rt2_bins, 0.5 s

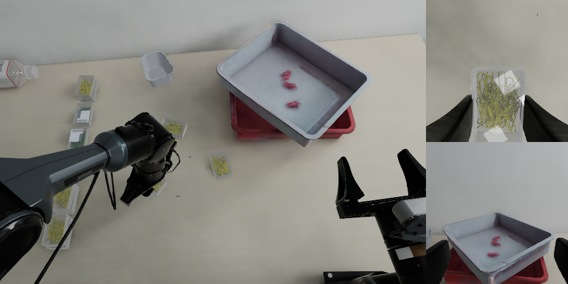R 189 -295 259, 100 3 3, 3 -100 0, 100. L 283 101 61, 10 15 -98, 78 -62 -2, 42. Camera -3 -4 721, 49 -6 -87, -11 -99 1

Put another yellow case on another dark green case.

0 128 128 128 128 128 128 0 131 135 129 128 128 122 255
